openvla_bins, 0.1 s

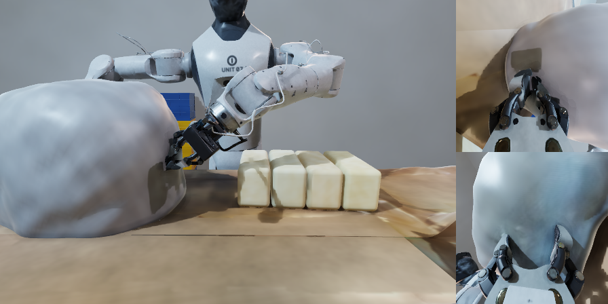R -531 -37 829, 46 15 -87, -11 99 11, 82. L -133 30 604, -75 65 -4, -65 -76 -3, 0. Camera 269, 0 -98 -20

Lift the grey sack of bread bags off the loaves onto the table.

128 135 129 128 128 128 170 131 135 126 128 127 128 0
